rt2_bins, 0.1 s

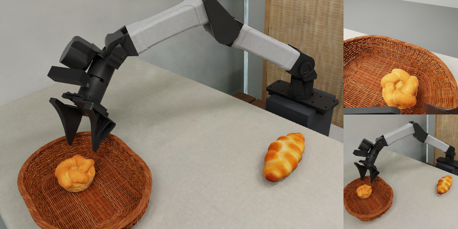R 599 -189 79, 77 33 -55, 39 -92 -1, 74. Camera 792 459 548, -48 -68 -55, -77 63 -11

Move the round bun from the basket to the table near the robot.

0 129 129 125 128 127 130 1
